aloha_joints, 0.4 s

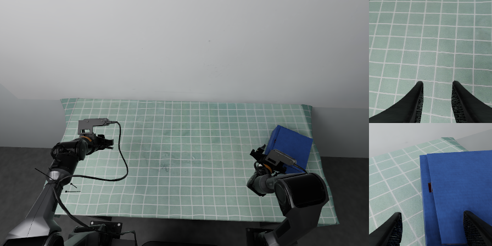R joints 12 103 -20 49 -57 -7, 339 -366 83, 77 -47 -43, -52 -85 0, 60. L joints 9 76 -48 0 33 2, 326 336 184, 58 12 -81, 11 -99 -6, 29. Camera -7 -4 911, 50 1 -87, 3 -100 0
[0.157, 1.324, -0.839, -0.008, 0.570, 0.027, 0.29, 0.214, 1.799, -0.354, 0.849, -1.002, -0.114, 0.60]

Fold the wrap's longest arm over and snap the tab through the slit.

[0.157, 1.324, -0.839, -0.008, 0.570, 0.027, 0.30, 0.217, 1.848, -0.355, 0.826, -1.037, -0.066, 0.60]
